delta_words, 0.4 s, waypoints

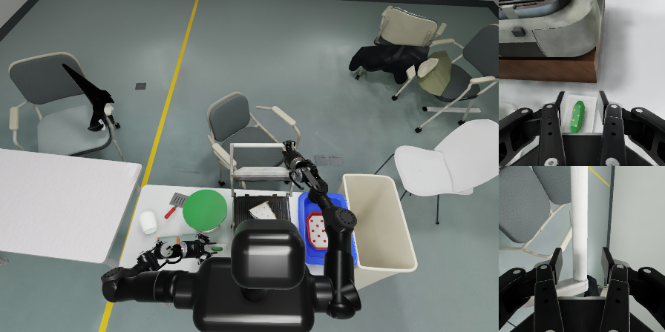R 196 1046 795, -20 46 86, 0 -88 47, 47. L -137 1323 393, 74 64 23, 16 16 -97, 41. Camera 1423, 2 84 55, 100 -2 0

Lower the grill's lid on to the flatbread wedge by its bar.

R right 0 tipaway 0 close 1 L left 19 down 14 away 6 tipnear 6 ccw 1 tipleft 2 open 1
